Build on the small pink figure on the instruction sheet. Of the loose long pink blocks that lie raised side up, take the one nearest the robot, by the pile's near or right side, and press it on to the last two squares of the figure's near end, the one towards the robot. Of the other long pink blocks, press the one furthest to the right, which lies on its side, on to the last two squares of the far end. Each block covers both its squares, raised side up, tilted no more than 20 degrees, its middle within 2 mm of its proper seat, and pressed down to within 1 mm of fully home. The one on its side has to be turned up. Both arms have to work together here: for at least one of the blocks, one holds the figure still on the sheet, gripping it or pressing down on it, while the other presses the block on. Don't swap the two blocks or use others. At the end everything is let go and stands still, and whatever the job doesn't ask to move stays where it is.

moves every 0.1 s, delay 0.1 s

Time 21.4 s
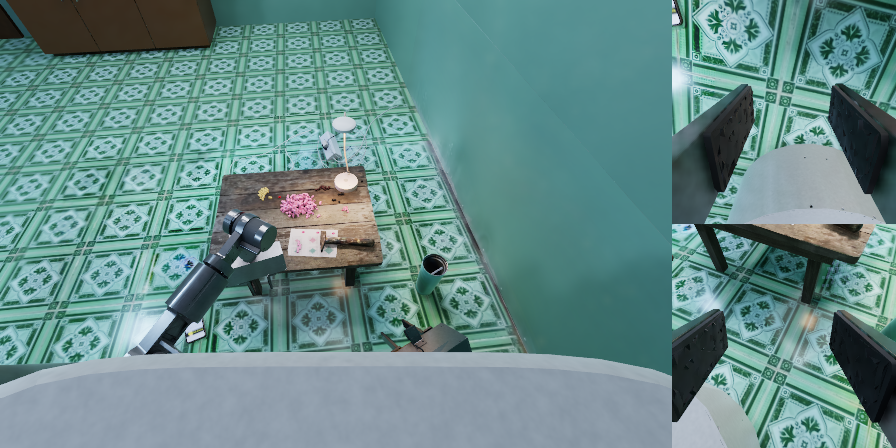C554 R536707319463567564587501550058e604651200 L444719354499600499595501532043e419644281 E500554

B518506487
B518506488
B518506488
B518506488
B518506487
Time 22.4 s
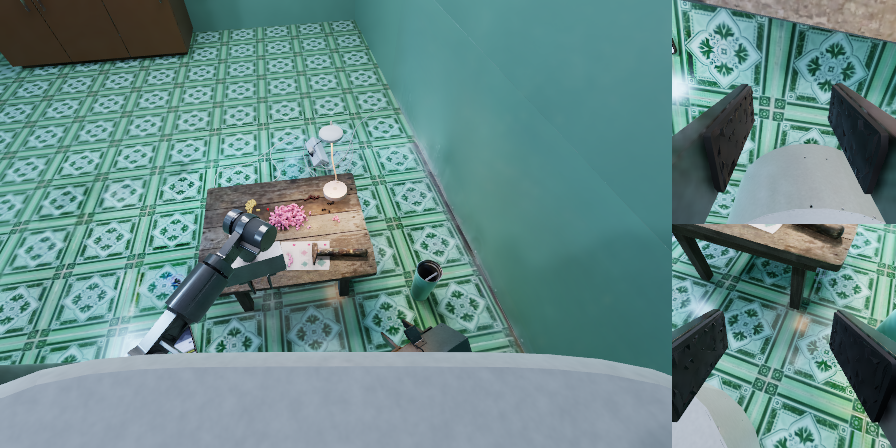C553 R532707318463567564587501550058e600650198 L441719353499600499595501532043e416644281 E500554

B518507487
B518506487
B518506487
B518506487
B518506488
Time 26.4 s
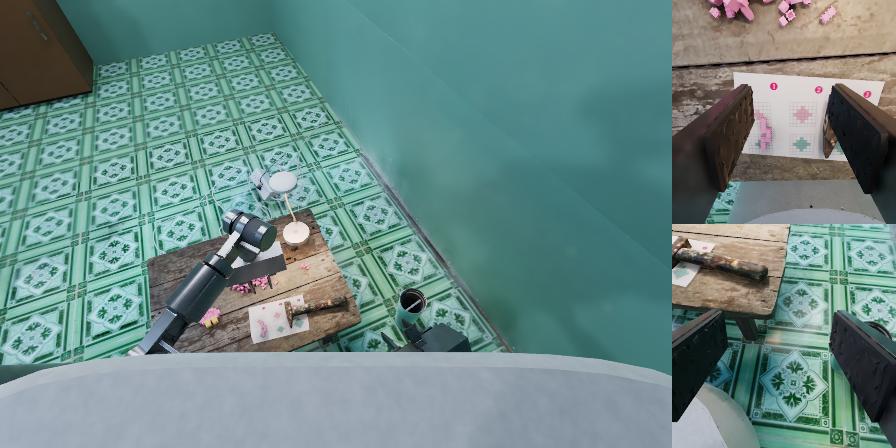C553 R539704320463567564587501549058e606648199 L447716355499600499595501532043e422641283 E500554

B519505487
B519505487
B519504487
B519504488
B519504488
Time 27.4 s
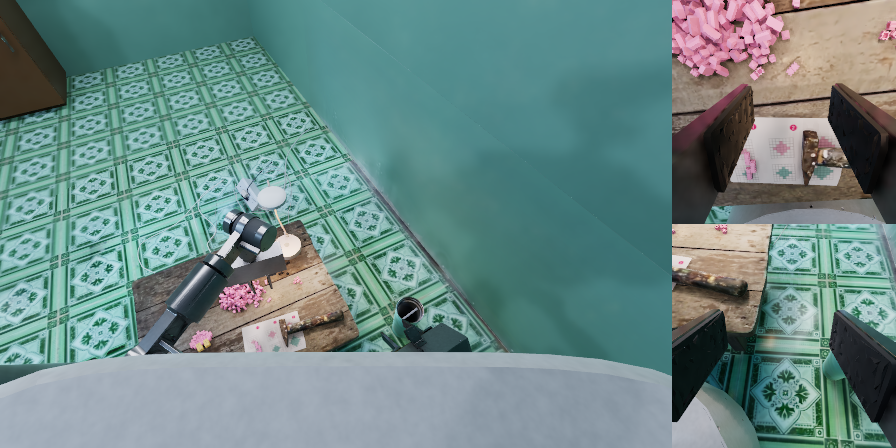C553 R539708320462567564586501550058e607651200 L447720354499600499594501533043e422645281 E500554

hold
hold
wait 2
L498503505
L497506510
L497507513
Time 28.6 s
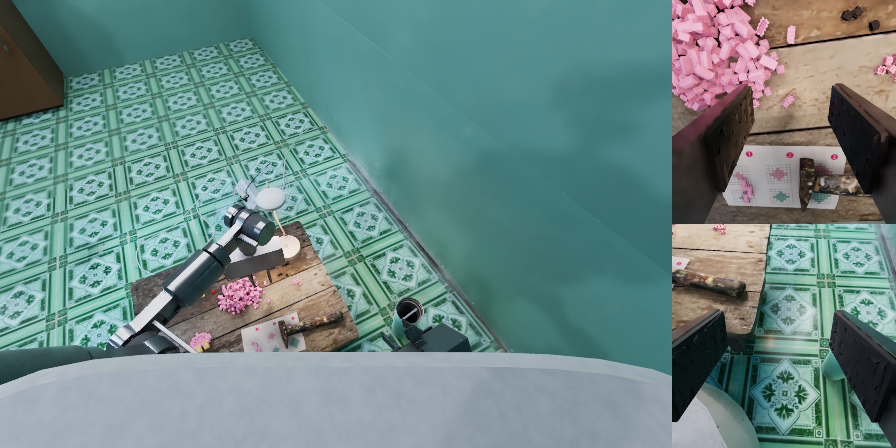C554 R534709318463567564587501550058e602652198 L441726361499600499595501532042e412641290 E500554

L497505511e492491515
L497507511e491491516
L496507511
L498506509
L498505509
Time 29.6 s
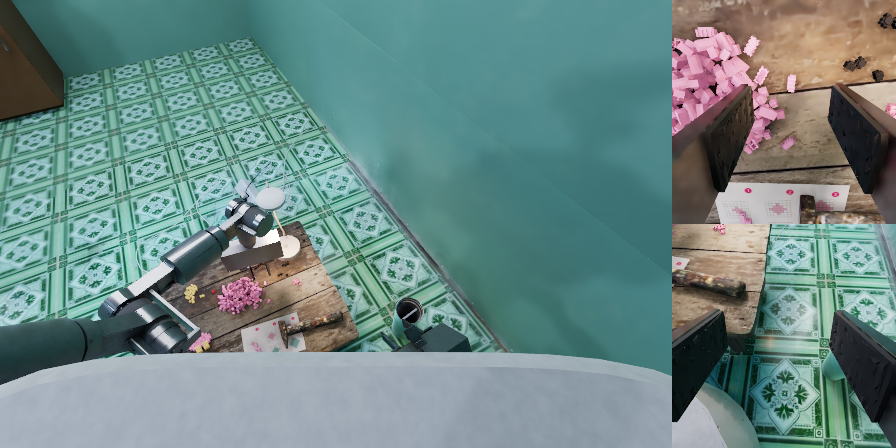C554 R534709318463567564587501550058e602652198 L437732370499600498595502532042e409633301 E500554

L500501503
L499503501
L500505501
L500505500e494498503
L500504500e493499503
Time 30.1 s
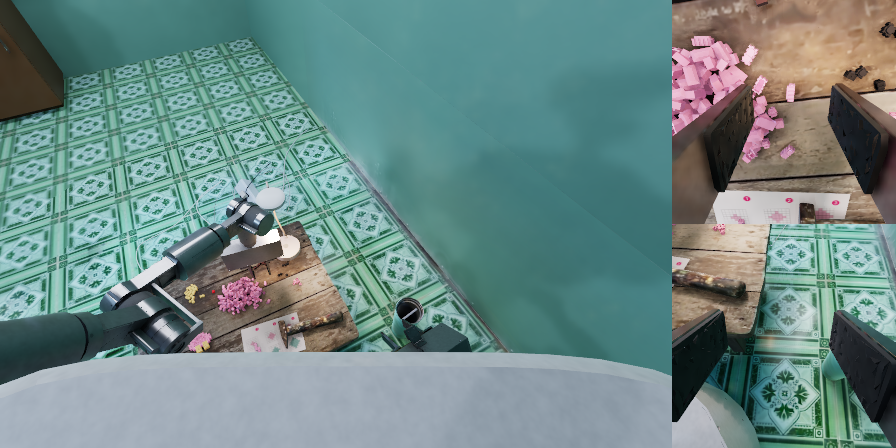C554 R534709318463567564587501550058e602652198 L438733371500600498595501532042e410631303 E500554

L499504501
L500504501
L500504500
L500504500
L500504500
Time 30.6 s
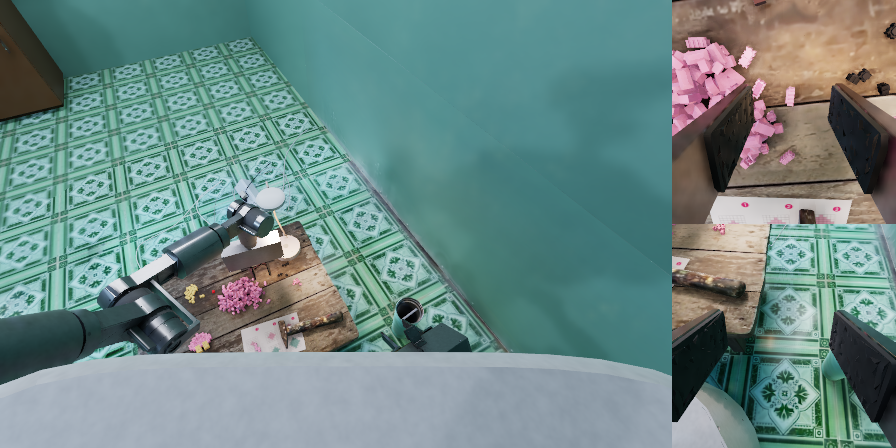C554 R534709318463567564587501550058e602652198 L437735371499600498595501533042e409630305 E500554

L501504500
L501504500e496498503
L500504501e495498504
L498504501
L500503500
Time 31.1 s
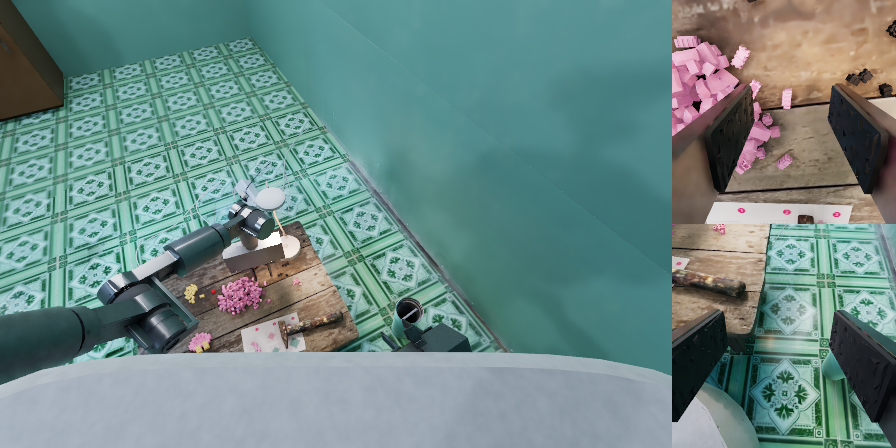C554 R534709318463567564587501550058e602652198 L437737372499600498595501532042e409629306 E500554

hold
hold
hold
hold
L501500499500503500482
L501501497500507500482
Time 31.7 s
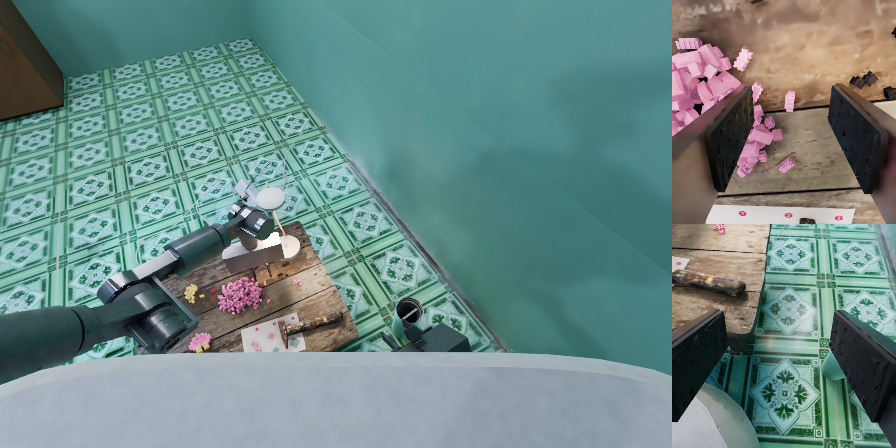C554 R534709318463567564587501550058e602652198 L437737372499600499595501532037e409629306 E500554

L501503497500507499481
L501505497500505500485
L500503498500503500495
L499503499
L501504500
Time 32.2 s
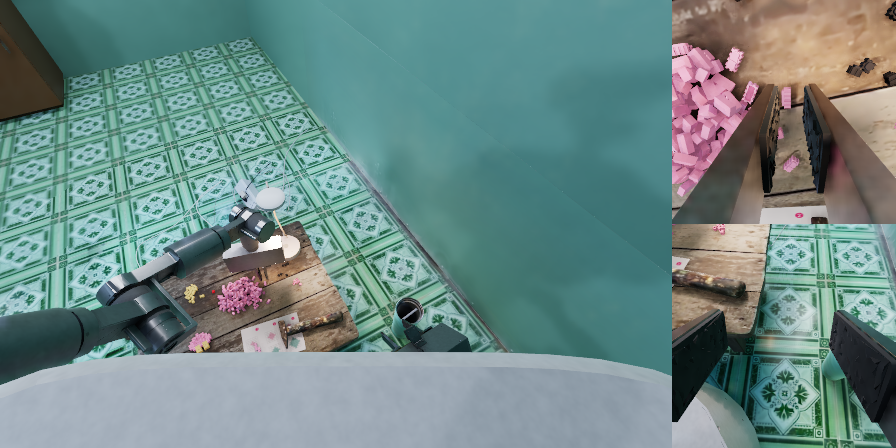C554 R534709318463567564587501550058e602652198 L438738371500600499597500522013e409629305 E500554

L500505500
L500505499
L501504500
L501503500e497497505
L500503500e497497505
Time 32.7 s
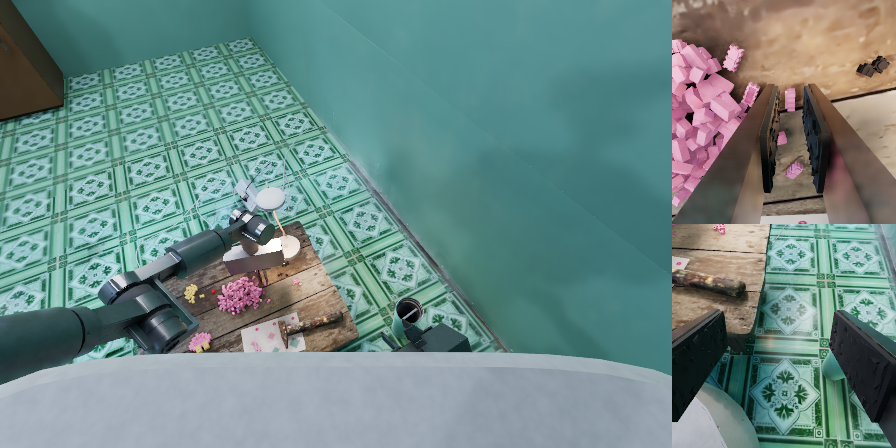C554 R534709318463567564587501550058e602652198 L439741370500600498598500522013e409629306 E500554

L499504500
L500504500
L500504500
L501504500
L500504500
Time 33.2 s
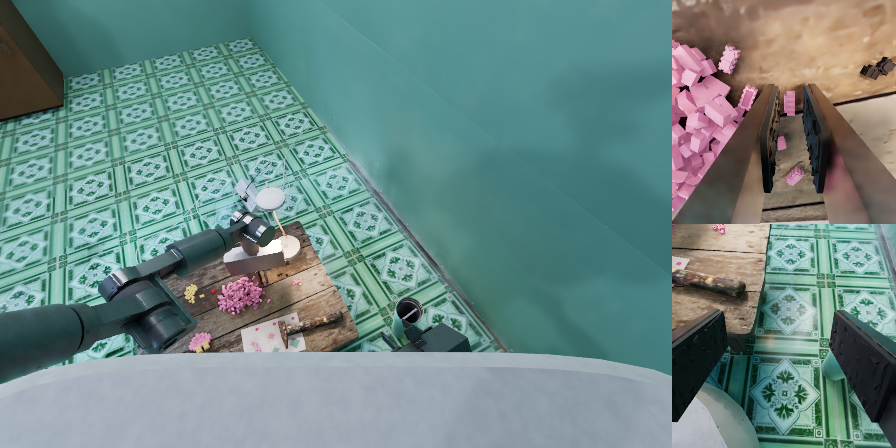C554 R534709318463567564587501550058e602652198 L438743370500600499597501522013e410628307 E500554

L500503500
hold
hold
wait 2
L500502501
L500504500
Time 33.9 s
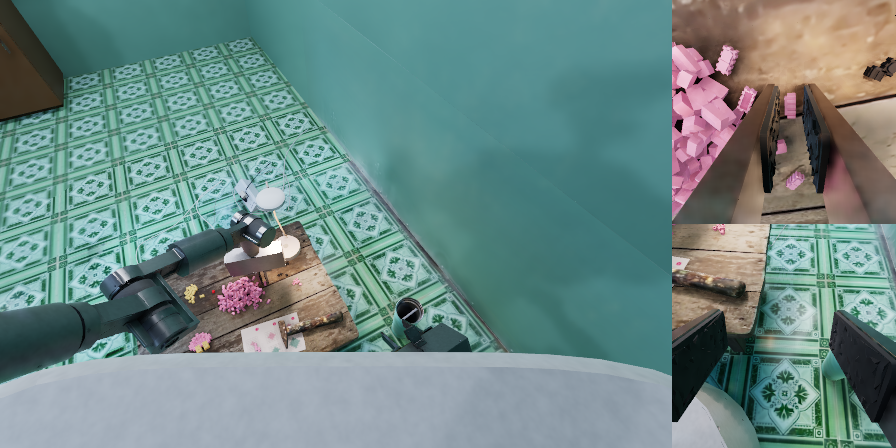C554 R534709318463567564587501550058e602652198 L437744370500600499597501522013e411627308 E500554

L500504500
L500504500
L500503500
L500502500
L500502500
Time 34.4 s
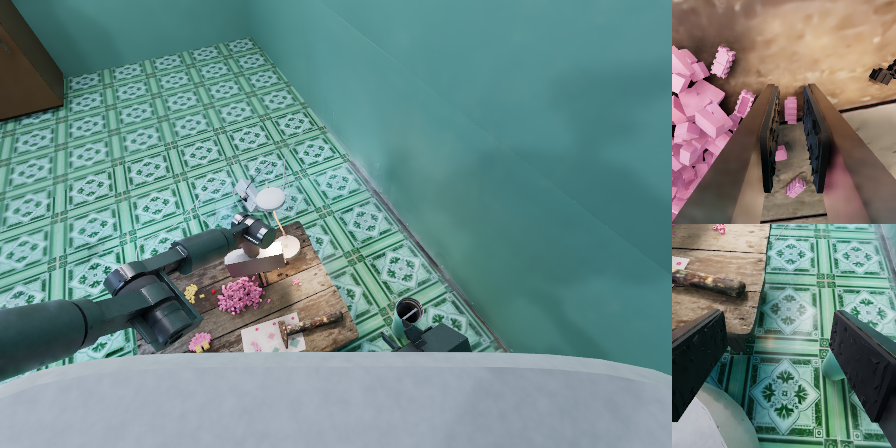C554 R534709318463567564587501550058e602652198 L437745370500600499597501522013e412625309 E500554

L500503500
L500503500
hold
L501501501
L500502501
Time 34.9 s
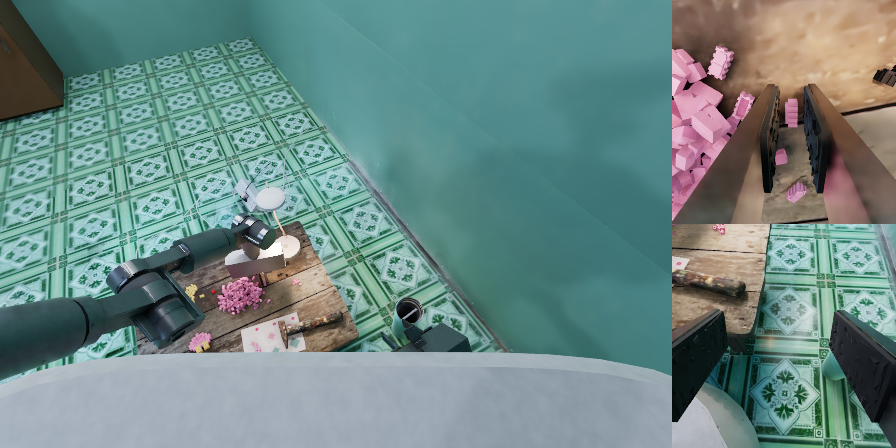C554 R534709318463567564587501550058e602652198 L437747370500600498597501522013e414624310 E500554

L500502500
L500500500
hold
hold
hold
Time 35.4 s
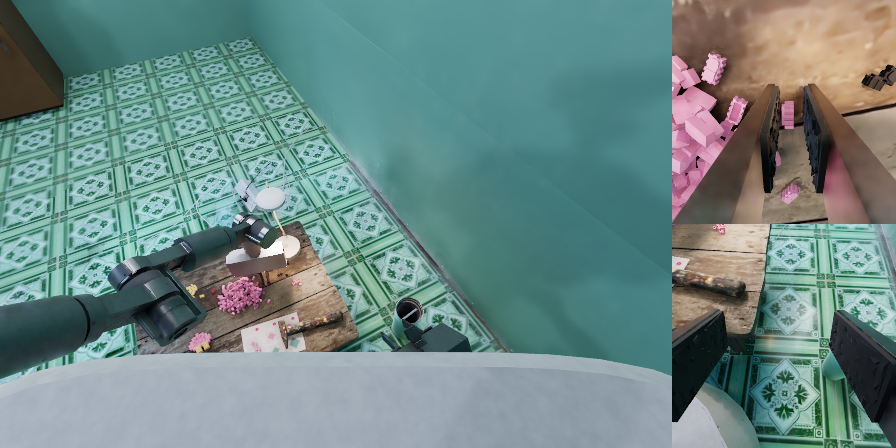C554 R534709318463567564587501550058e602652198 L438746371500600499598500522012e414624310 E500554

hold
L500501499500500500495
L500501500500500500495
L500501500500500500495
L500500500500500500495
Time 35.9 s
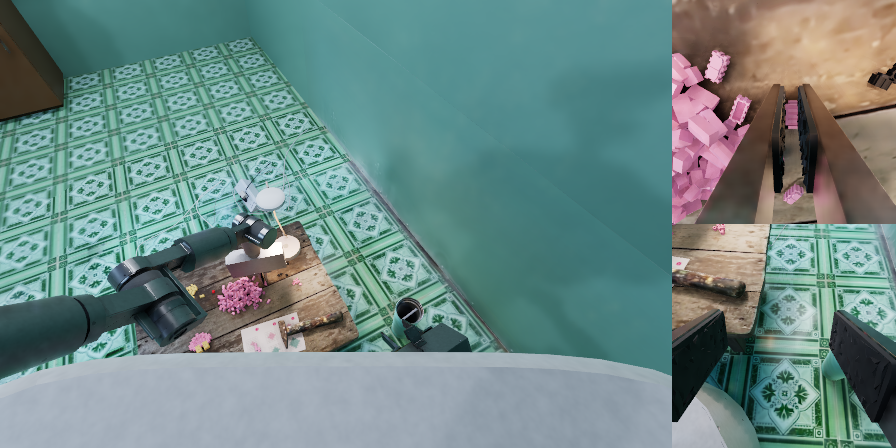C554 R534709318463567564587501550058e602652198 L438746371500600499597500522005e414624310 E500554

hold
hold
hold
L500501500500500500506
hold
hold
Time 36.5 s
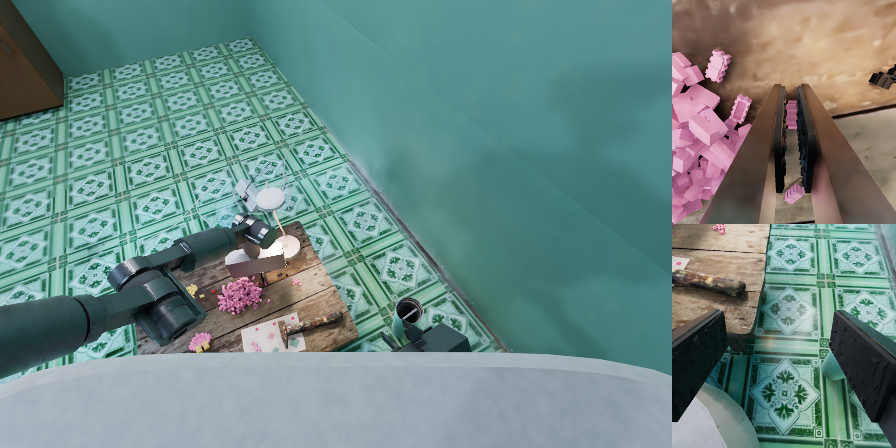C554 R534709318463567564587501550058e602652198 L438746371500600499597500522005e413625309 E500554

hold
L500486500
L500473500
L501469501
L498472497
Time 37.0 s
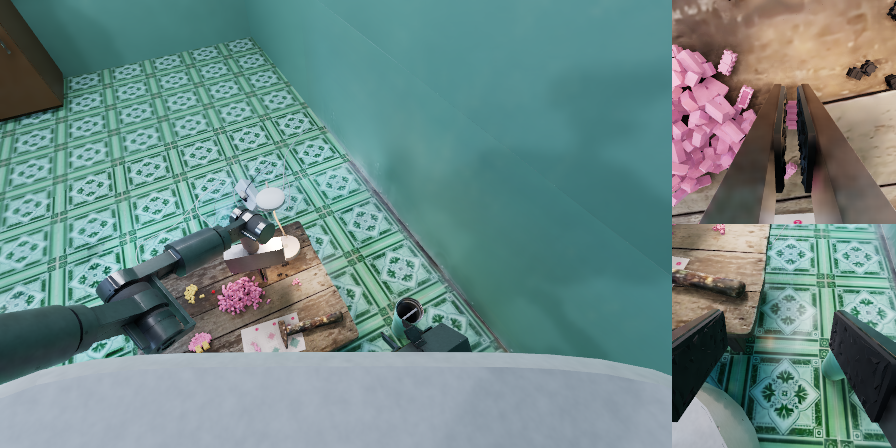C554 R534709318463567564587501550058e602652198 L438738371500600499597500522005e408628307 E500554

L498484499
L498497500
hold
hold
hold
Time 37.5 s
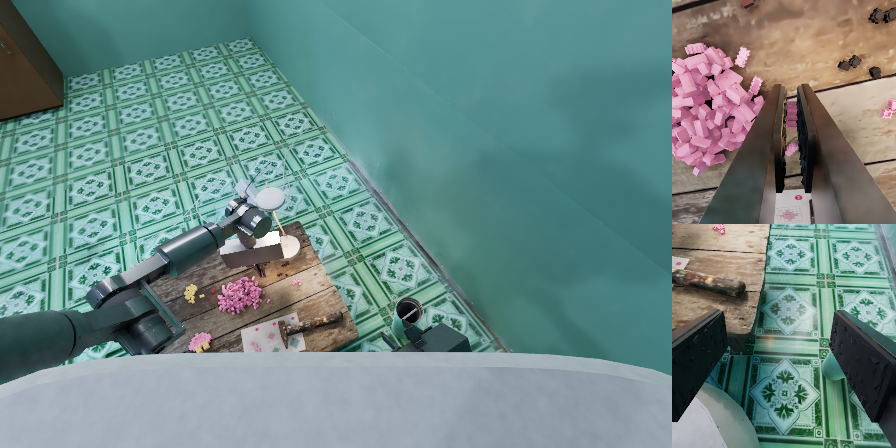C554 R534709318463567564587501550058e601652198 L438733371500600499597500522005e403631305 E500554

B499504500
B497508500
B495512500
B493515500
B493516500
B492516500
B492516500
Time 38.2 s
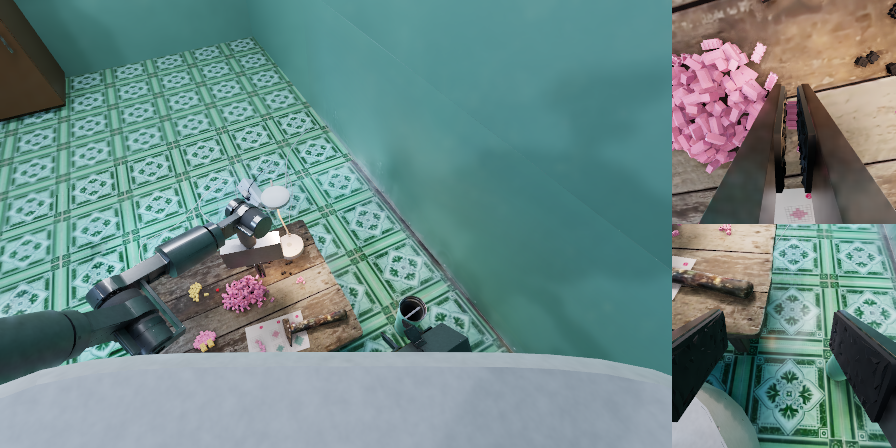C554 R535703318463567564586501550058e603647198 L438727370500600499597500523005e404625304 E500554

B492516500
B492516500
B492516500
B492516500
B492516500
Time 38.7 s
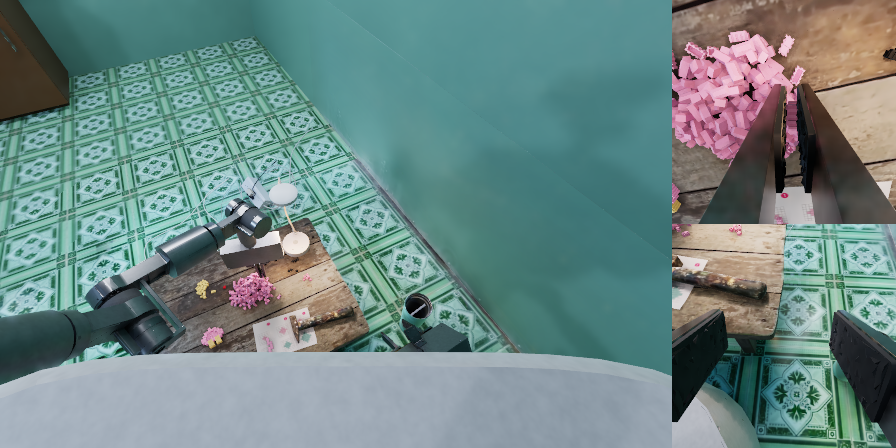C553 R531706317463567564587501549058e598649197 L435730371500600499598500521005e400628305 E500554

B492516500
B494512500
B496508500
hold
hold
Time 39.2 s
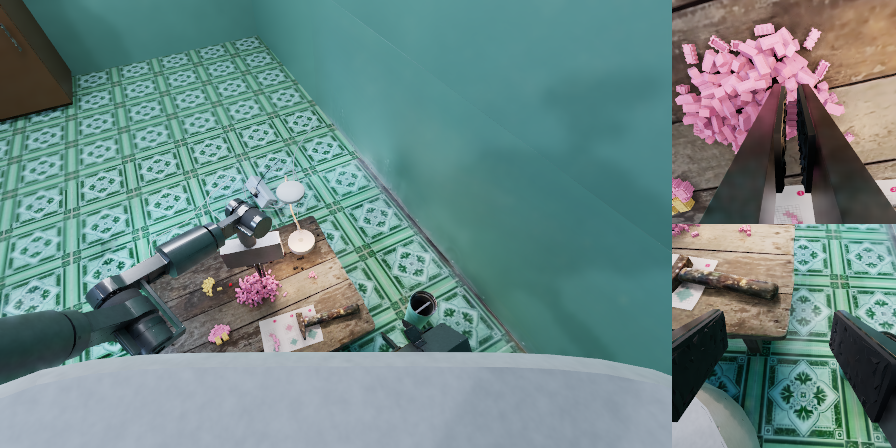C554 R530710318463567564587501550058e598653199 L433733371500600499597500523005e399632305 E500554

hold
hold
R494501499500499500500 L500501497500504500500
R488503499500497500500 L499500494500508500500
R487503499 L499500493500509500500
R488502499500498499500 L499501494500508500500
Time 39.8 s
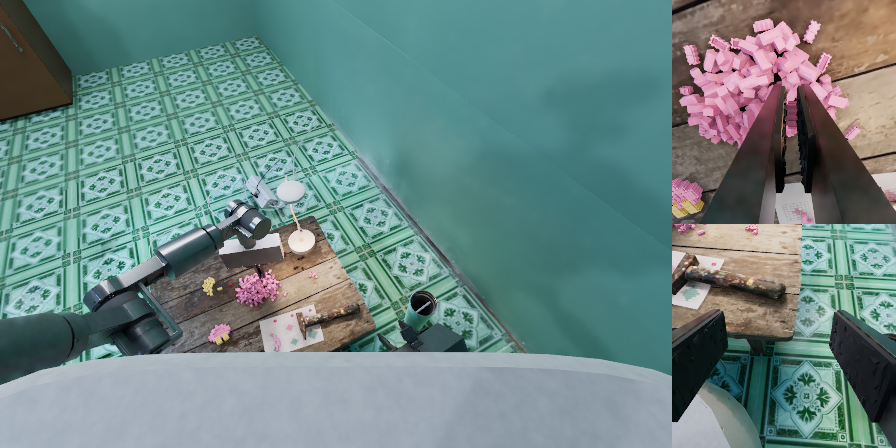C553 R534709324461568563585501552058e605652206 L441732375500600499599500513005e405631310 E500554

R487503499500498499500 L499501494500508500500
R487503499500498500500 L499501494500509500500
R486503498500497500500 L499501495500509500500
R487503499 L499501495500508500500
R487503499500498500500 L499501495500508500500
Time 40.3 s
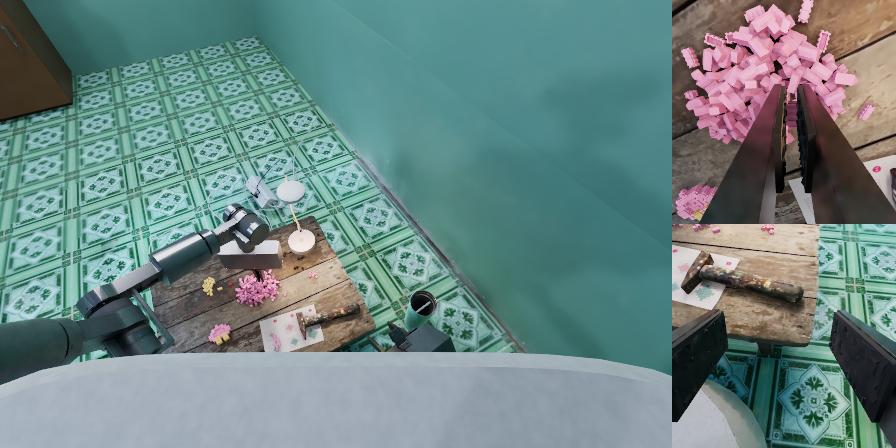C553 R527711323459568561583500556058e602653207 L441732372500600499600500497005e402633308 E500554

R486503499499497500500 L498501494500509500500
R486503499 L498502493500510500500
R487502499500498500500 L499502494500508500500
R487502499500497500500 L499501494500508500500
R487503499 L499501494500509500500
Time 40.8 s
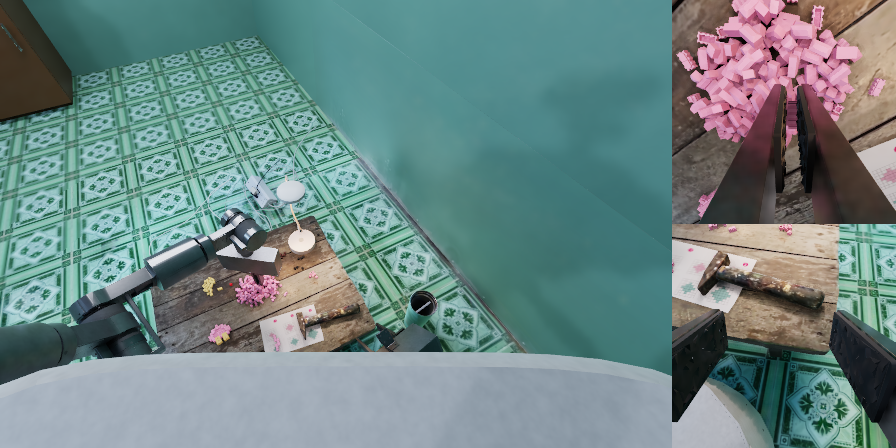C553 R520712322457569559580500559058e598654210 L440732369500600499598500480005e398634306 E500554

R486503499500498500500 L499501494500509500500
R487502499500497500500 L499501494500509500500
R488502499 L498502494500509501500
R487503499500498500500 L499502494500509501500
R485503499500497500500 L499501494500509500500
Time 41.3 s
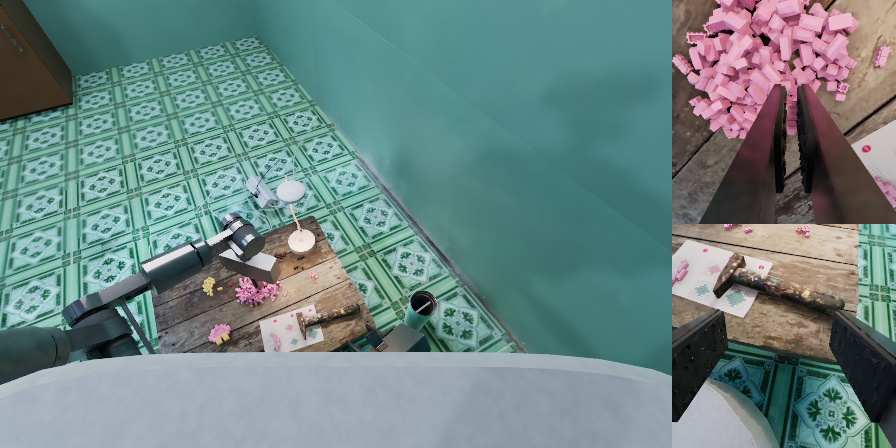C553 R513714321454569557578500563058e596655212 L440733366499600500593500463005e395635305 E500554

R488503499 L499501494500508500500
R487503498500498499500 L499501494500509500500
R486503498500497499500 L499501494500509500500
R486502499500497500500 L498501494500509500500e499506493
R488503499 L499502494500509500500e500507492
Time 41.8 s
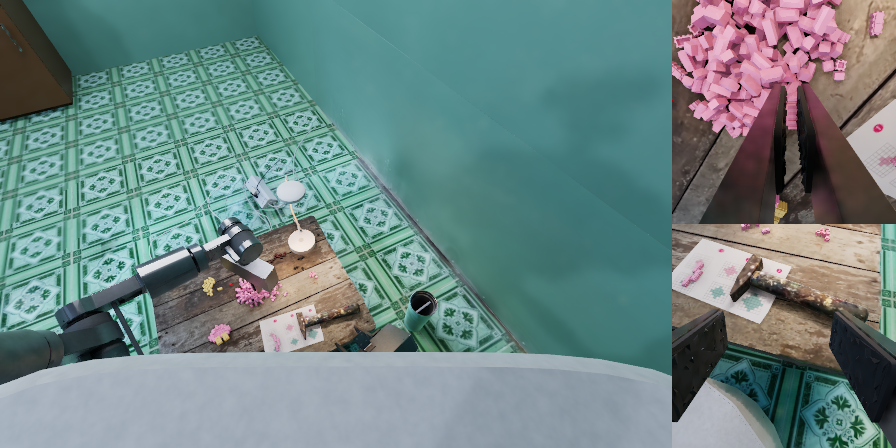C553 R507715321453569555575500566058e593655215 L439733363499600500586500449005e393636304 E500554

R487503499499498500500 L499502494500508500500
R486503499499497500500 L499501494500509500500
R486502499 L498501494500509500500
R487502499500498500500 L499501494500508500500
R487502499500497500500 L499501494500508500500e501506493
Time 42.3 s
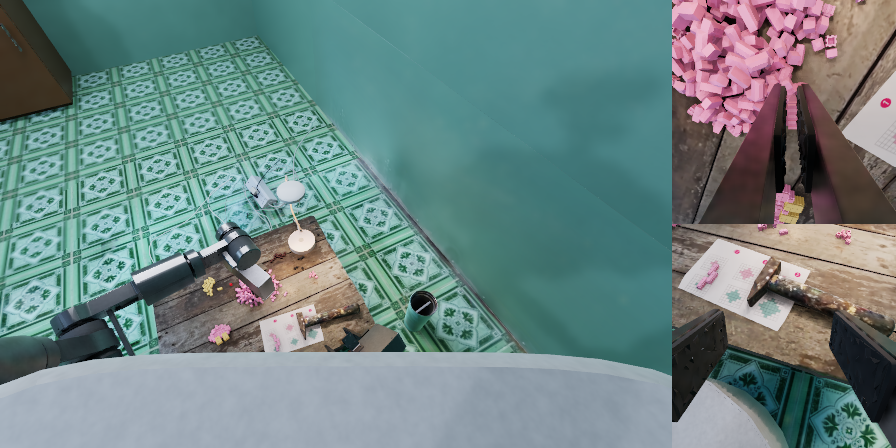C553 R499717320450570552572500569058e589655218 L439733360500600500575500434005e391638301 E500554

R487503499 L499501494500509500500e502507492
R486503499500498500500 L499502494500509500500
R487503499500497500500 L500502494500509500500
R488502499 L499501494500509500500
R487503499500498500500 L499501494500509500500
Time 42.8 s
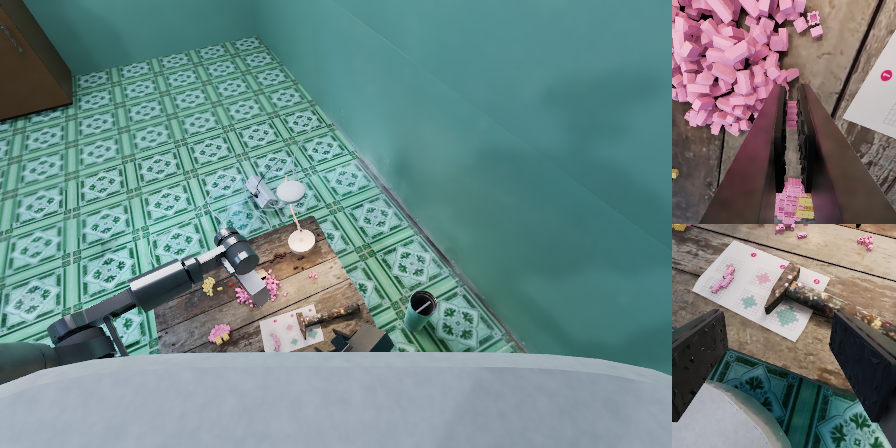C553 R492718319448570550569500572058e586656221 L438734356500600500563500422005e389640298 E500554

R485503499500497500500 L498501494500509500500e501506492
R487502499500497499500 L499501494500508500500e503507491
R487502499 L500502493500508500500
R486503499500498500500 L500501494500509500500
R486503498500497500500e498502512 L499501494500509500500
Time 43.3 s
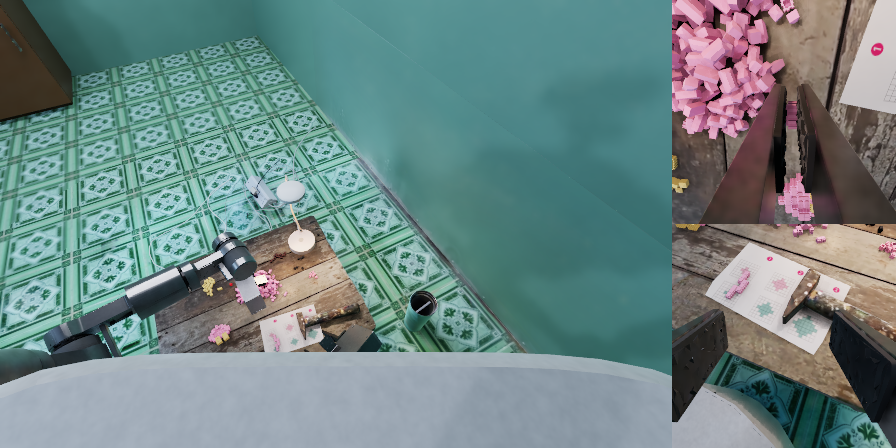C553 R485720319447570547566500575058e582656225 L438734353500600500549500413005e388641295 E500554

R488502499e499502512 L499501494500509500500
R487502500500498500500 L499502494500509500500e502506492
R486503499500497500500 L499502494500509500500e503507490
R486503499500497500500 L499501493500509500500
R488502499 L499501494500508500500
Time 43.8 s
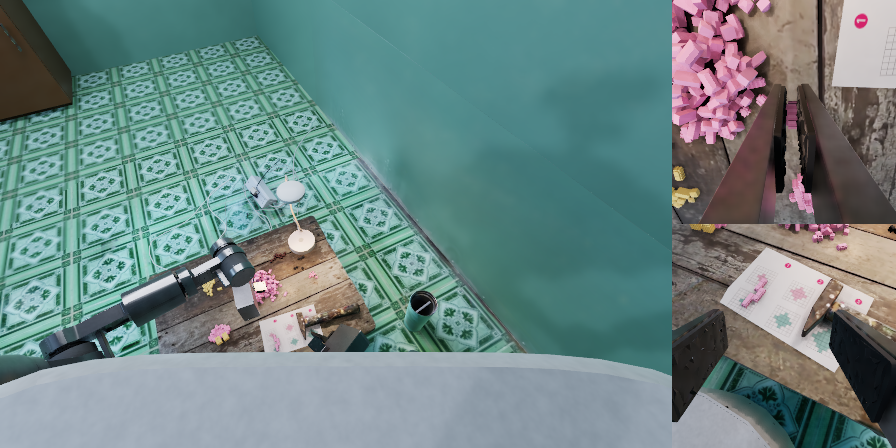C553 R478721318445571544563500578058e580656230 L438734350500600500532500405005e386643293 E500554

R488502499500498500500 L499501495500508500500
R486503499500497500500 L499501494500509500500
R486503499500497500500 L499501494500509500500e502506491
R487502499 L499501495500509500500e504507490
R487503500500498500500 L500502493500509500500
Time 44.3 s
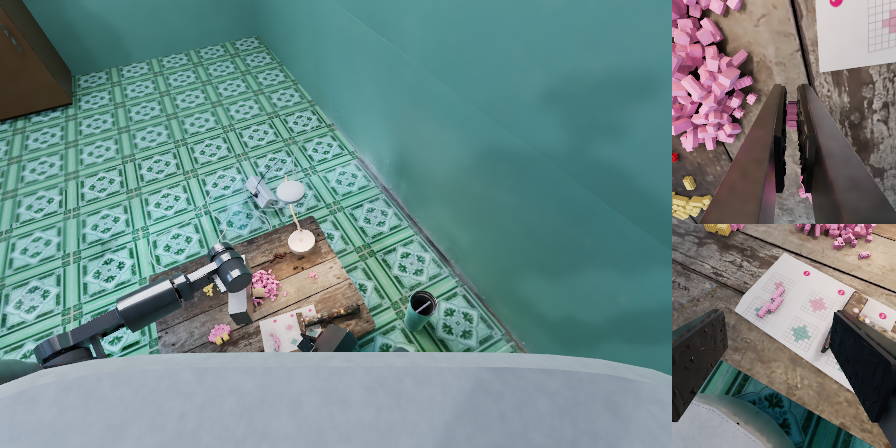C553 R471723317443571542559500580058e577656234 L437735347500600500516500401005e385643291 E500554

R486505500499497500500e497501517 L499502492500511500500
R487505501e498501519 L498502492500512500500
R493503502 L499501495500507500500e502505493
R495503502 L499501494500509500500e503506491
R493506502 L499501490500515500500
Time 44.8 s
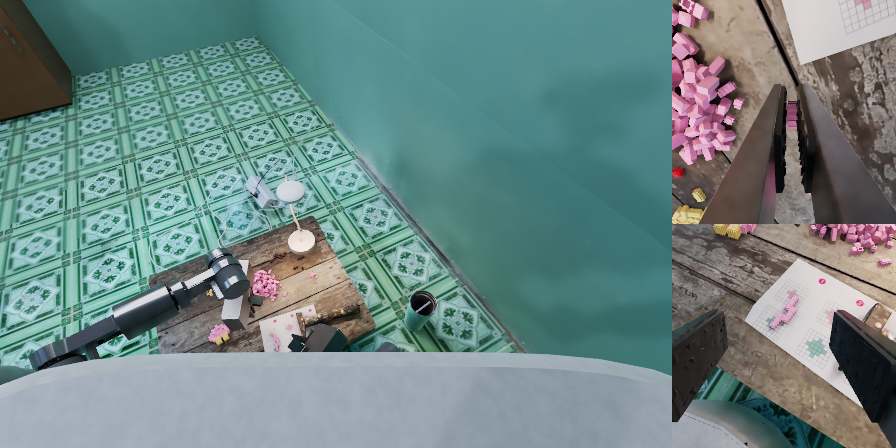C553 R466725318442571540557501582058e575655240 L437735344500600500497500400005e383645288 E500554

R492507503 L499502488500517500500
R493507504 L498502488500518500500
R494507504 L498502488500518500500e498505489
R494508504e498499514 L498502489500517500500e501508486
R496505502e501500512 L500502492500509500500
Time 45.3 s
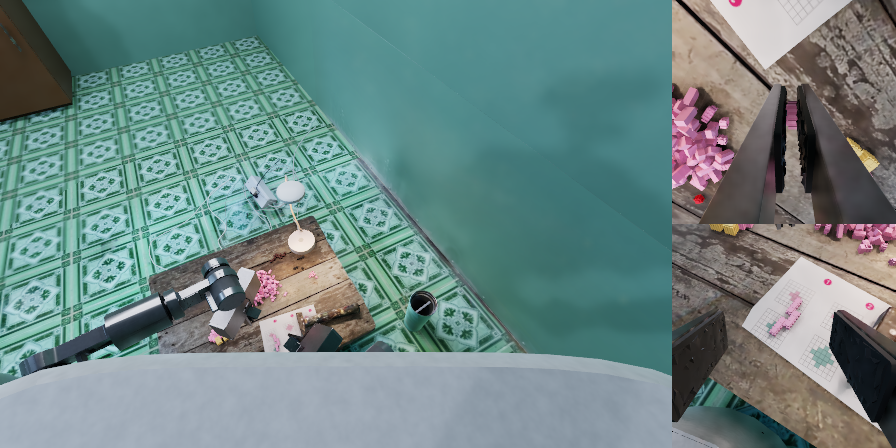C553 R463729319442571540558501582058e572654243 L436736337500600500463500407005e380646284 E500554

R496504503 L499502494500509500500
R496506504 L499503494500513500500
R497505503 L499502495500511500500e504506491
R497504502 L499504496500506500500e508509487
R496504502 L500506496500503500500
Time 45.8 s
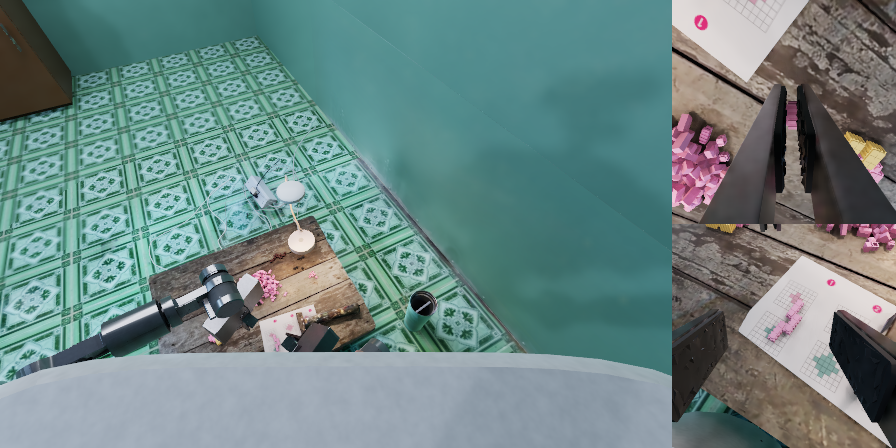C553 R461732321442571540557501582058e572654248 L435737335500600500448500415005e380647281 E500554

R497504502 L500506496500504500500
R497503502e501500509 L500505497500503500500
R498502501e501500509 L500504497500502500500e506505491
R499501502 L499504498e508506490
R498502501 L501504499
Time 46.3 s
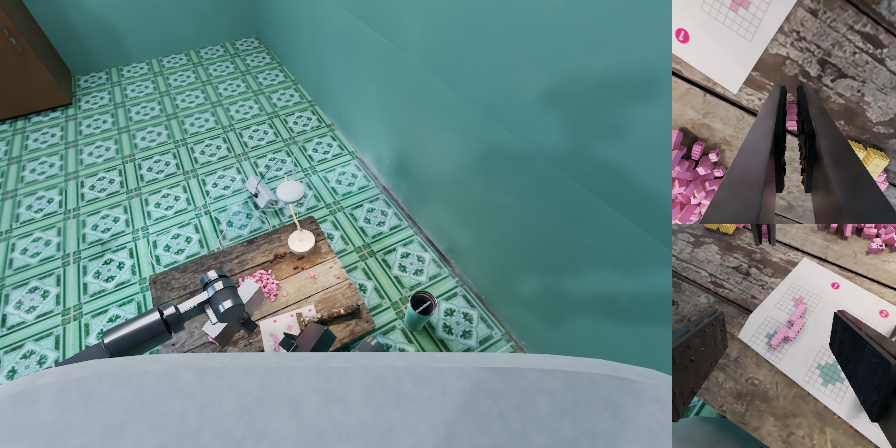C553 R460733321442571540557501582058e571654250 L435739333500600500444500417005e381649278 E500554

R498502501 L500504500
R499502500 L500504500
R499502500 L500504500
R499501501 L500504500
R499501501e502500507 L500504500e506503496
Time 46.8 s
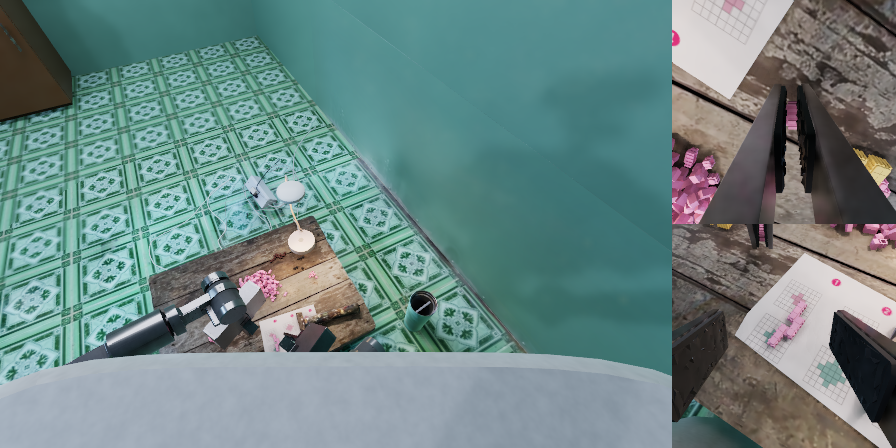C553 R459734322442571540557501582058e570653251 L435741333500600500444500417005e383650277 E500554

R499502501e502500508 L501504500e506504495
R498501502 L501505499
R499502501 L500504500
R499502500 L500504500
L500504500
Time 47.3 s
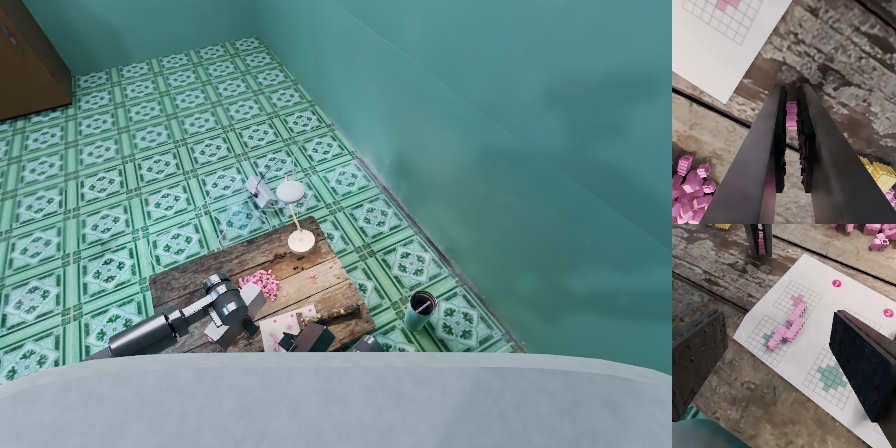C553 R459735322442571540557501582058e571653253 L435743333500600500444500417005e384650276 E500554

hold
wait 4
L500501500
L500502500
L500503500
L500503500
